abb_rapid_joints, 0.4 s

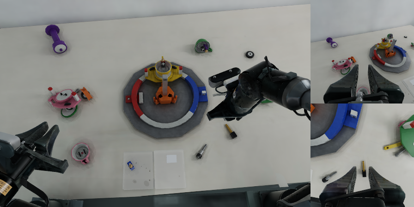R joints 23 91 -47 -4 49 9, 251 -206 80, 8 -1 -100, 31 -95 3, 27. L joints -13 17 -17 1 31 -1, 173 245 236, 87 -28 -41, -32 -95 -2, 22. Camera 2 0 695, 43 2 -90, -4 -100 -4
T_ROB_R: MoveAbsJ [23.3,91.2,-47.5,-4.2,49.1,9.0], vmax, fine, tool0;
T_ROB_R: g_MoveTo 26.6;
T_ROB_L: MoveAbsJ [-13.5,17.2,-17.2,0.7,31.5,-1.0], vmax, fine, tool0;
T_ROB_L: g_MoveTo 22.3;

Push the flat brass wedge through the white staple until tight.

T_ROB_R: MoveAbsJ [22.3,83.4,-38.0,-3.8,46.5,4.9], vmax, fine, tool0;
T_ROB_R: g_MoveTo 26.2;
T_ROB_L: g_MoveTo 22.5;
